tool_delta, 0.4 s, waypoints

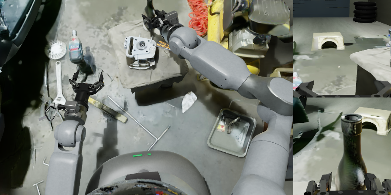R 6 816 660, -42 47 78, 88 0 47, 50. L -237 864 406, 9 28 96, 100 -2 -9, 97. Camera 1252, 0 95 31, 100 0 0

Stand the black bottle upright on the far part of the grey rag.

R498499501500500500458
